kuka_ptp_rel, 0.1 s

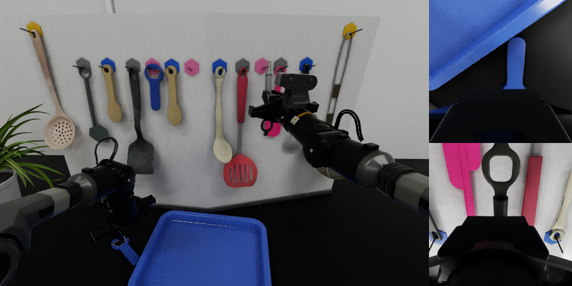R joints 13 103 -90 0 -17 0, 544 -178 415, 97 17 16, -17 99 0, 16. L joints -16 122 -97 9 62 -64, 448 198 70, 22 9 -97, -68 73 -9, 47. Camera 1 -12 549, 90 -4 -43, -5 -100 0

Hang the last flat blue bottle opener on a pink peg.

R: GRIP(0.0)
L: PTP_REL {A1 -0.02, A2 -0.07, A3 0.05, A4 0.01, A5 -0.08, A6 -0.02}
L: GRIP(47.1)
